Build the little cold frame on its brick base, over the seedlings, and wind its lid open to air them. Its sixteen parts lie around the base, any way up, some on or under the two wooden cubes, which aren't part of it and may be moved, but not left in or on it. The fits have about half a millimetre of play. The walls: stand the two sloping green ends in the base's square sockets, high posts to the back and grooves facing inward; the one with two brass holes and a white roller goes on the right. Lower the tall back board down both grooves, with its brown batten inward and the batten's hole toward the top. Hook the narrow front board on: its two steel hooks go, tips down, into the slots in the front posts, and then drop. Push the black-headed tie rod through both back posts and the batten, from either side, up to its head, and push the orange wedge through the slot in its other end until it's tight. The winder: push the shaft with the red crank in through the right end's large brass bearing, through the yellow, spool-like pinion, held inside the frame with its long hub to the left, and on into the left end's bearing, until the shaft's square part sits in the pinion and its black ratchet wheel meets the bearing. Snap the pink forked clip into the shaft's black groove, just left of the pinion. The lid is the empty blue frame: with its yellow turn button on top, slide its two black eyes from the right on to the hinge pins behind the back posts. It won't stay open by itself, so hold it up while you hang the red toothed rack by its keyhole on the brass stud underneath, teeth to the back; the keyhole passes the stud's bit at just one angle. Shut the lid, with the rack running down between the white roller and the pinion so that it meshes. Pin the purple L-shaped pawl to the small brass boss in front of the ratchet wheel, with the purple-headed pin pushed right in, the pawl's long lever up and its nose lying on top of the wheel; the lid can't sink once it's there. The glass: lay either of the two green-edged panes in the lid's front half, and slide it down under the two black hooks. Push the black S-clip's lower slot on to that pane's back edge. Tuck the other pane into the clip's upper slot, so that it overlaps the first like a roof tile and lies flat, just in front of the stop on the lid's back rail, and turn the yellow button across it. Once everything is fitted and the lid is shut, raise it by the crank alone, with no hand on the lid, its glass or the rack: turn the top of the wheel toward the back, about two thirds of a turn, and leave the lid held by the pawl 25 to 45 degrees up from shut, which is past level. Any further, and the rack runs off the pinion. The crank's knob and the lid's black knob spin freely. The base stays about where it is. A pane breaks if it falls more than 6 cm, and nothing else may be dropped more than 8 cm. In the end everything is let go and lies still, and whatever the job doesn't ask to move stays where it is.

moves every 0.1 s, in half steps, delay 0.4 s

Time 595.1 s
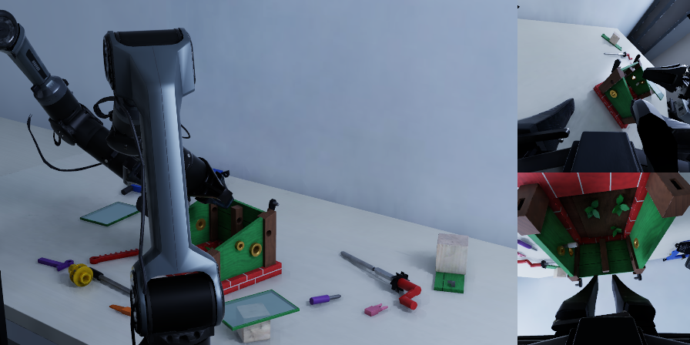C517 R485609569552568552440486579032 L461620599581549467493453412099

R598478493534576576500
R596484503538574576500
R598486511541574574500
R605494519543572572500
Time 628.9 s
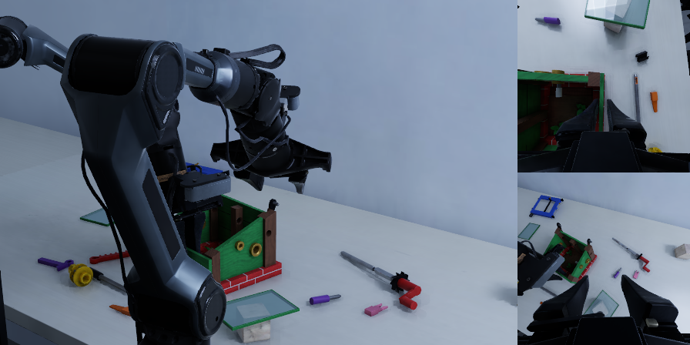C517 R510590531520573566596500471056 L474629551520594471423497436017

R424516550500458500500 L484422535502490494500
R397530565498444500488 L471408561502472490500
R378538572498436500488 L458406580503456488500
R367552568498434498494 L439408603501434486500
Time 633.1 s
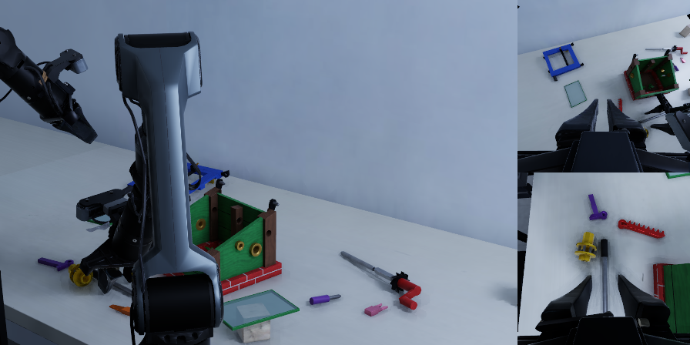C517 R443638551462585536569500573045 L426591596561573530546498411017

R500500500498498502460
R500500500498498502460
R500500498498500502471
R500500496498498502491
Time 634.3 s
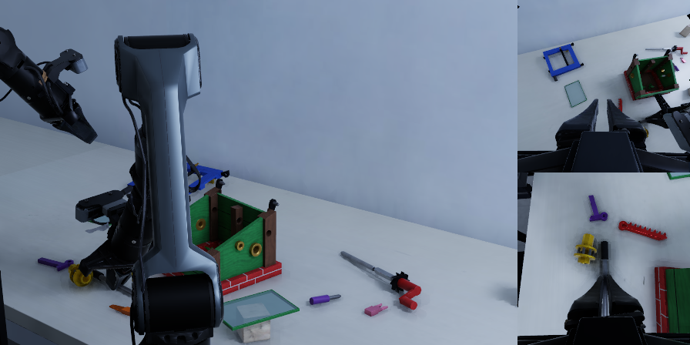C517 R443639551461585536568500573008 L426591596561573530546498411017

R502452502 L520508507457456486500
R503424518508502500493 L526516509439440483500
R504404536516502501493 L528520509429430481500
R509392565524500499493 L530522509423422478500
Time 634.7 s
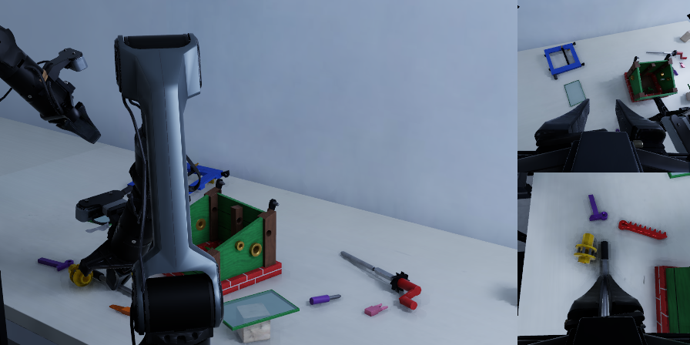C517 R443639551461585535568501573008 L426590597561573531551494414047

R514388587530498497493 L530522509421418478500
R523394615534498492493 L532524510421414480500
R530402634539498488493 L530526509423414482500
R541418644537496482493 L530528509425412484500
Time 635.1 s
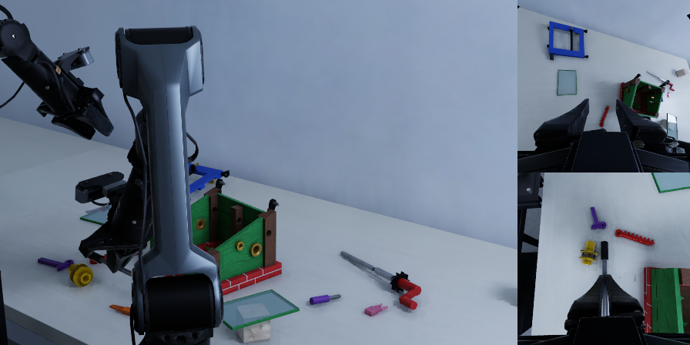C517 R443629553461584537568499574008 L430591599559575529573465442048

R551436649535496476493 L530530509425412486500
R552450633529498475493 L526528507432420489500
R552454619527498475493 L524528505438428491500
R540462586521500481493 L516524501454446494500
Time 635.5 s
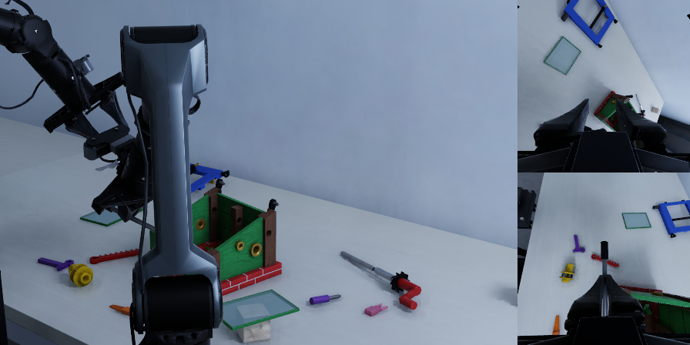C517 R446614570464579550565483574008 L435593600556579526582442501048

R531466564517500487493 L512522499464462496500
R516474537512502493493 L506518496478480499500
R509478522508502496493 L502516494488492501500
R503480514508502498493 L500514496492496504500
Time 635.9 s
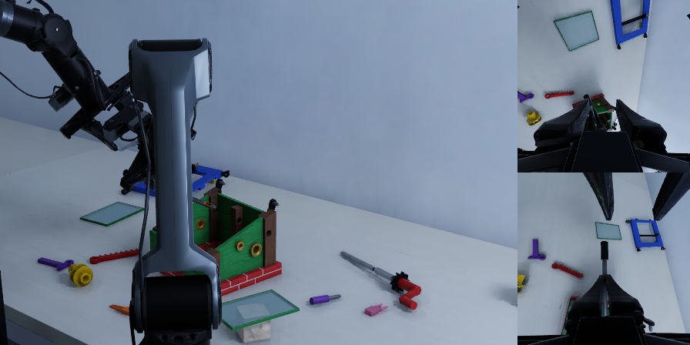C517 R454608591472575560560465572008 L440595602551583522564446554048

R501478514508502500493 L498514496494498504500
R499478514508500500493 L498514496494500504500
R499478514508500500493 L498514494496502504500
R499480512508502500493 L498512496
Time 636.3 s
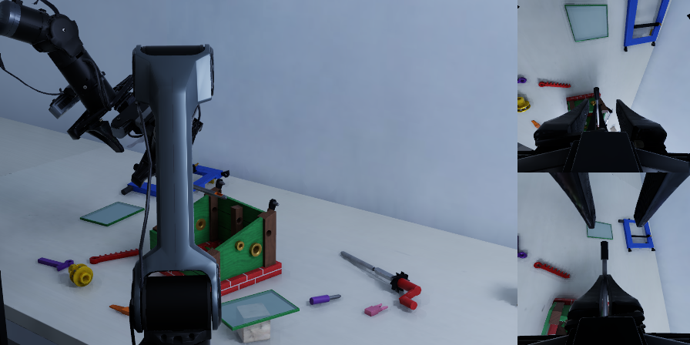C517 R457608595476575562558460571008 L442596602550584521556450567048

R500486508 L498506496
R500490506 L500504498
R500492504
R498494502
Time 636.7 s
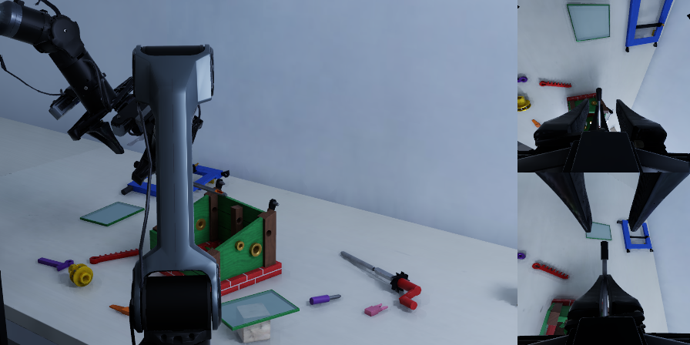C517 R457607596476574563558459571008 L442597602549585520556452568048

R498496500
R498496500
hold
hold
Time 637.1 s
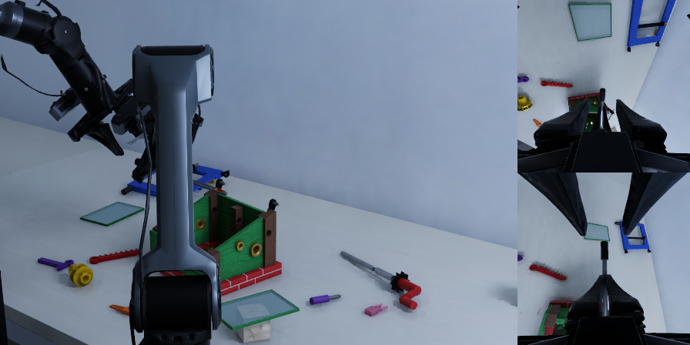C517 R457606597476573564558458570008 L442597601549585519556453568048

L502506502
L506512502
L514524505
L522534509500500498500
L525538511
L526538509502502496500
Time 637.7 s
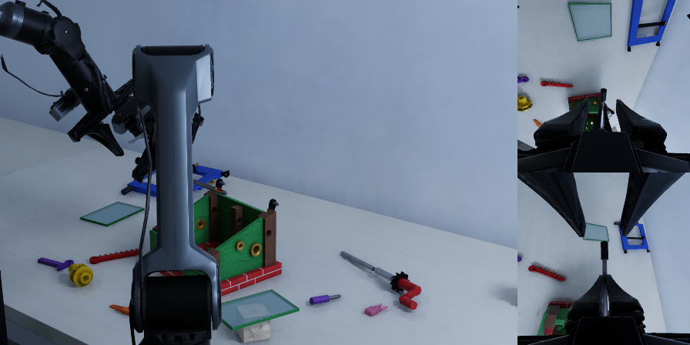C517 R457605597477573565559458569008 L442598601549585518557453568048

L522530507
L520524503
L516516503
L512512501
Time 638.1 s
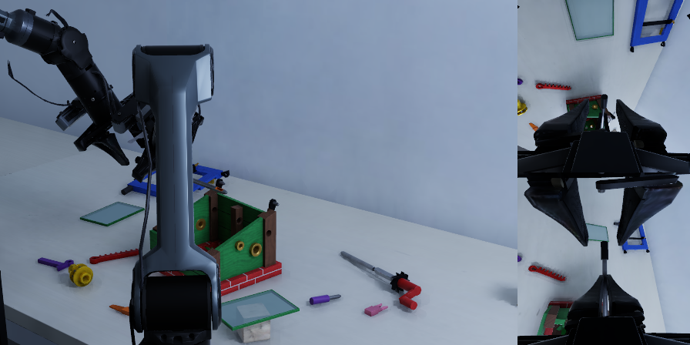C517 R457605597477573565559457569008 L444603603549586517556454569048

L508508500
L506504498
L504502498
L504502498
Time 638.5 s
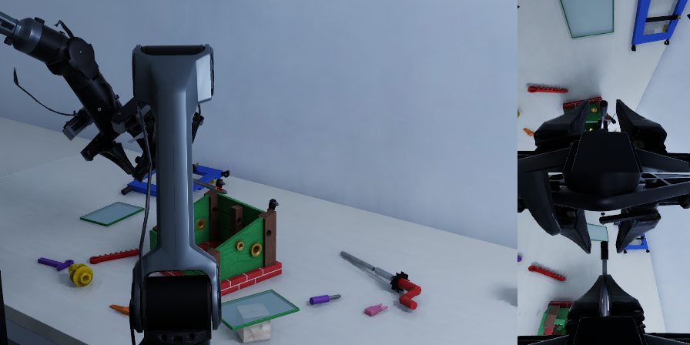C517 R457605597477573565559457569008 L446607604549585517557454568048

L504502498
L504500498
hold
hold
hold
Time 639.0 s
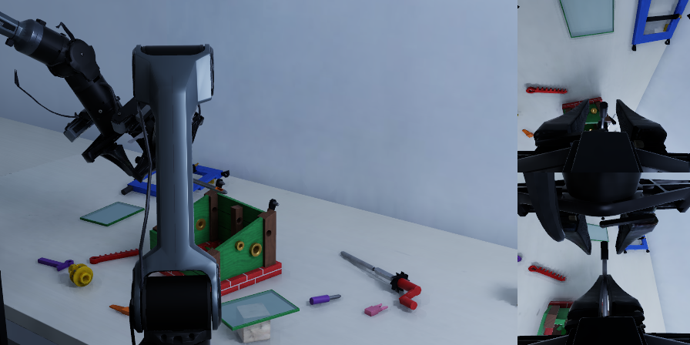C517 R457605597477573565559457569008 L447607604549585517557453568048

L500500500500500500460
L500500500500500500460
L500500500500500500467
L500500500500500500487
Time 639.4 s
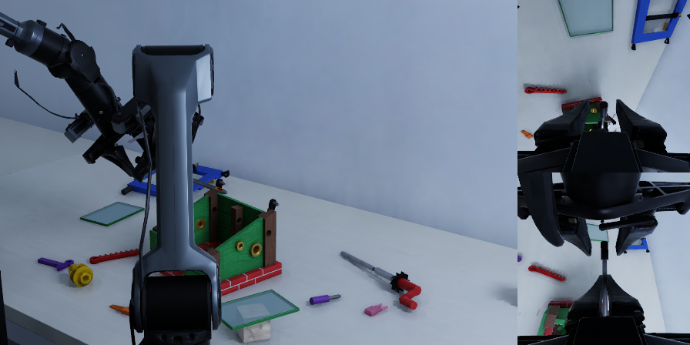C517 R457605597477573565559457569008 L447608604550585518556453568048

L500500500500500500488
L500500500500500500488
R500500500500500500514 L500500500500500500488
R500500500500500500512
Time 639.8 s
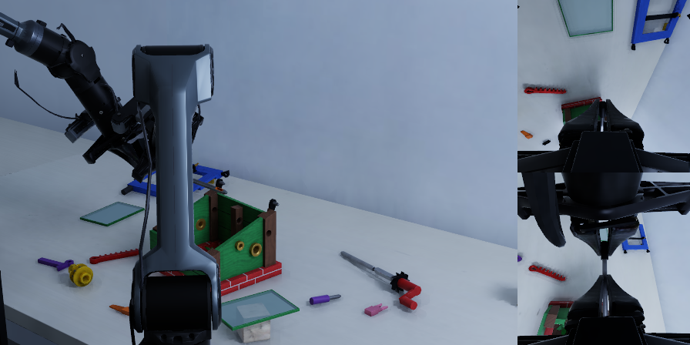C517 R457605597477573565558457569008 L447608604550585518556452567013

R502498498500500500508
R502500496
R505492486
R507486476
R512484463492504504500
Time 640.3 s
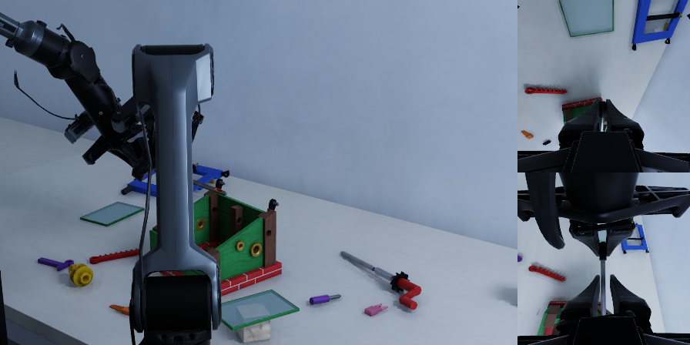C517 R457605597477572565558457569019 L447608603550585518557453568013

R516486451486510507500
R523510439471528517500 L497490514
R525532431459544522500 L495482528502502498490
R532558423447564529540 L487470557502508498490
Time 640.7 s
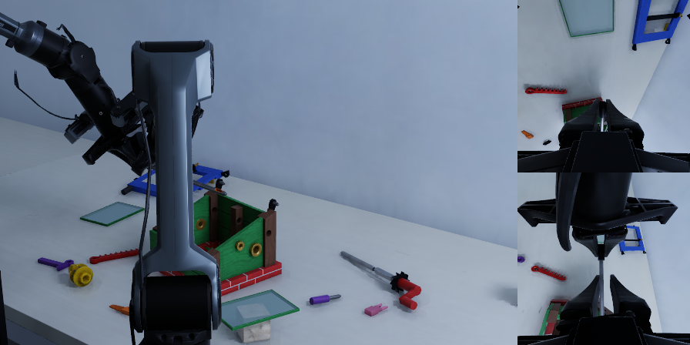C517 R458601596476571566559456568019 L447608603550585518557453568013

R536574420438578531540 L478464581504512498490
R538574422443582527540 L471482601500518500490
R538566426447580521540 L467502609496522502490
R531554441459562514534 L470548593486522505490
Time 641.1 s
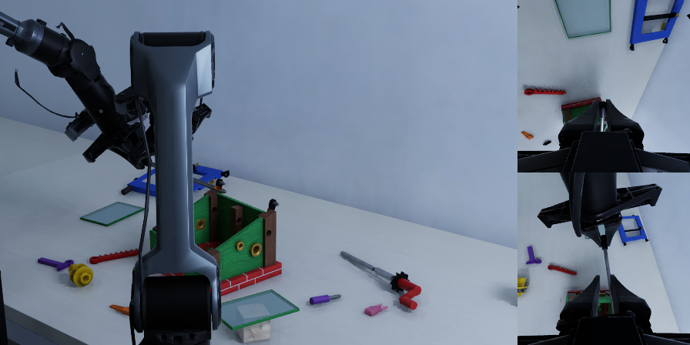C517 R461599588480576561574470561026 L447607606550585518557452566013

R526542453470546509517 L472582575480518509490
R516534469480524503505 L486596539477514511490
R509528476484510499500 L499594514478510509490
R505524482488502499500 L510564492484506505490
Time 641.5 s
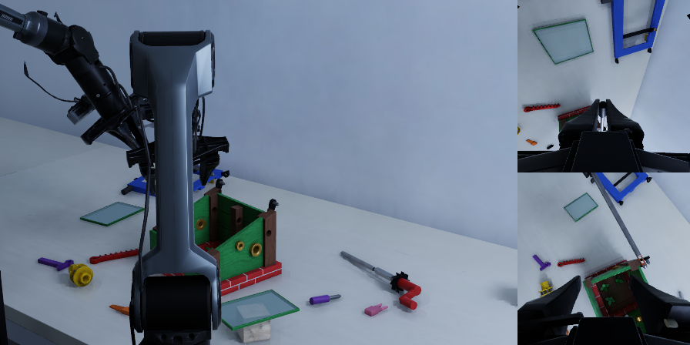C517 R467607577491589545596496527089 L443605623552584514563452561013

R503522484490500498500 L517538483490504502490
R503522486490498498500 L517514483
R503522486490500498500 L515504485
R503520488492500500500 L508502490
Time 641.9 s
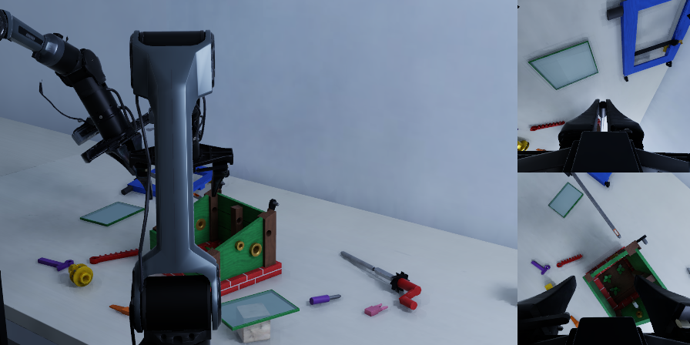C517 R469609574495591540599501512099 L440621631547588502569462561013

R500516492494500500500 L502502494
R500510496
R500504498
hold
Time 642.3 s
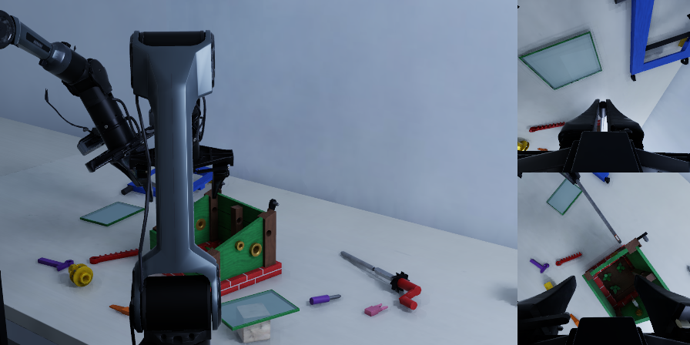C517 R469610573495592539599500512099 L442624628547588498570464561013

hold
hold
hold
hold
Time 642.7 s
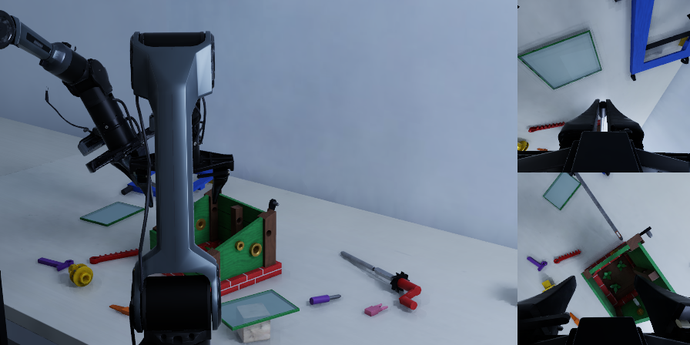C517 R469612572495593536599500512099 L443624628547588498570464561013

hold
R498498496502504494500 L500498500498500500490
R498494492504508490500 L498498498
R495494488513518479500 L498498498496500498490
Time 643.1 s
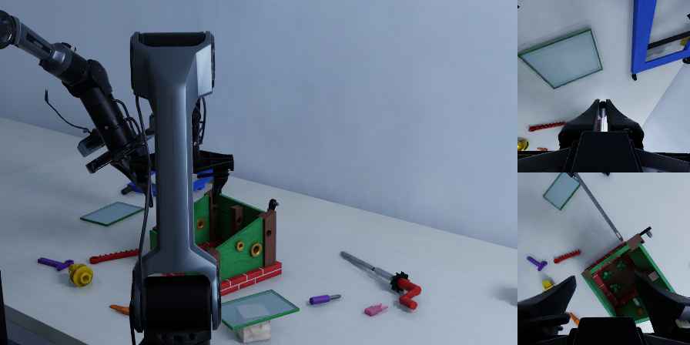C517 R469612572495593536599500512099 L443624628547588497570464562013

R488488489522524469500
R472492495536528460500 L500498500496500496490
R462500500546530456500
R454506508552524462500
R451508514551518470500
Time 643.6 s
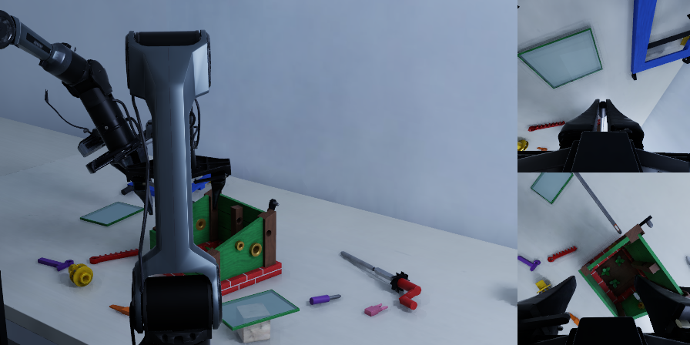C517 R469614569505593536600492506099 L443624628548588497570464562013

R459514516537508480500
R471516515527504487500
R488508507514502493500
R498502504506502496500
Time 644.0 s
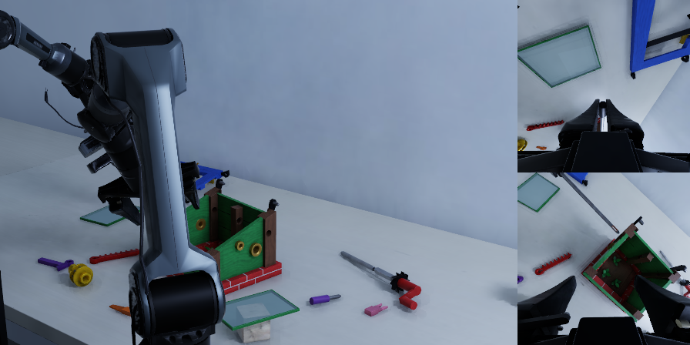C517 R462615567533579552594469488099 L443624628549587497569463562013

R502496502
R504496500
R504496500
R504496502
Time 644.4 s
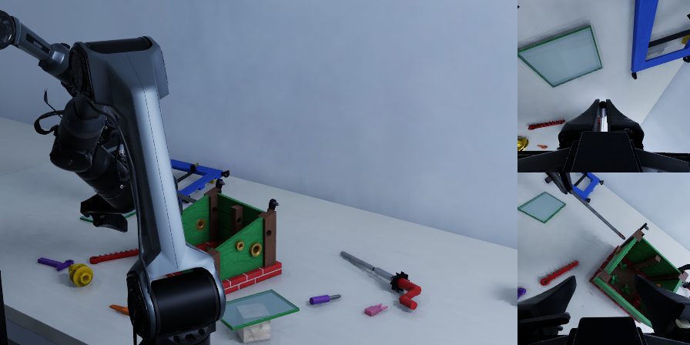C517 R457617569538569562592465482099 L443624627549587496570464562013

R502496502
hold
hold
hold
hold
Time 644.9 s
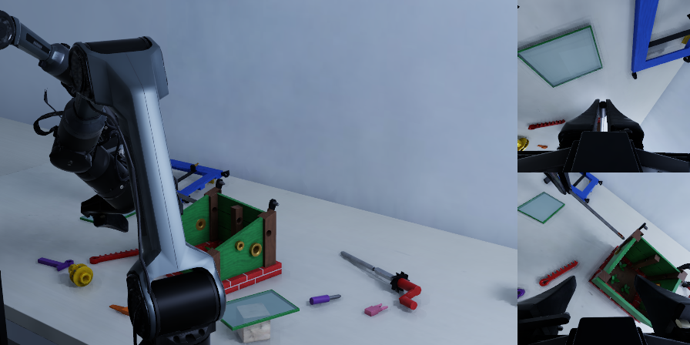C517 R457617569539569562592465481099 L443624627549587496570464562013

L504500498
L504498496502502502490
L506498494
L506498494
L506498492
L508498490
L509498488
L511498488
L509498488
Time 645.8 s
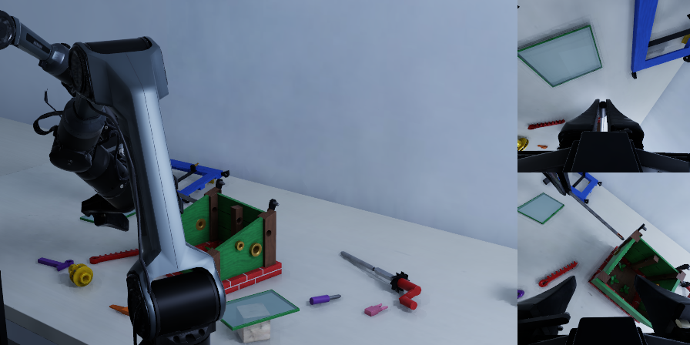C517 R457617569539568562592465481099 L443624627549587496570464562013

L509498488
L504498492
L502498494
L500498496
